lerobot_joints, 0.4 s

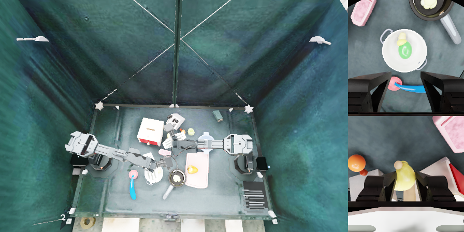R joints -10 23 3 -32 50 69, 146 20 57, 44 25 -86, -51 86 -1, 31. L joints -13 -1 6 0 85 -32, -84 122 171, -1 -1 -100, -95 -32 1, 46. Camera -239 21 1207, 43 -1 -90, 3 -100 3
{"right_j1.pos": -9.6, "right_j2.pos": 22.6, "right_j3.pos": 3.2, "right_j4.pos": -31.7, "right_j5.pos": 50.2, "right_j6.pos": 69.3, "right_grip.pos": 57, "left_j1.pos": -13.2, "left_j2.pos": -0.6, "left_j3.pos": 5.9, "left_j4.pos": -0.4, "left_j5.pos": 84.6, "left_j6.pos": -32.2, "left_grip.pos": 83}

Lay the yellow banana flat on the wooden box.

{"right_j1.pos": -9.6, "right_j2.pos": 21.0, "right_j3.pos": 3.3, "right_j4.pos": -31.7, "right_j5.pos": 50.2, "right_j6.pos": 68.5, "right_grip.pos": 25, "left_j1.pos": -13.2, "left_j2.pos": -0.6, "left_j3.pos": 5.9, "left_j4.pos": -0.4, "left_j5.pos": 84.6, "left_j6.pos": -32.2, "left_grip.pos": 82}
